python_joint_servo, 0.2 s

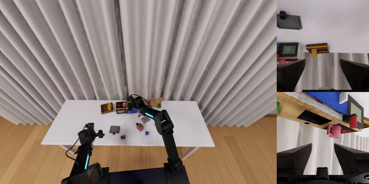R joints 24 129 86 9 -9 -13, 540 34 152, 68 50 -53, -64 77 -9, 46. L joints 20 59 18 0 15 13, 284 312 154, 77 1 -64, -1 100 0, 67. Camera -112 -5 1016, 68 -4 -73, -6 -100 0
right.servo_j([0.418, 2.246, 1.508, 0.166, -0.163, -0.228])
right.gripper.move(0.046)
left.servo_j([0.348, 1.028, 0.315, 0.006, 0.257, 0.232])
left.gripper.move(0.067)

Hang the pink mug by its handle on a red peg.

right.servo_j([0.422, 2.306, 1.644, 0.018, -0.229, -0.265])
right.gripper.move(0.047)
left.gripper.move(0.069)
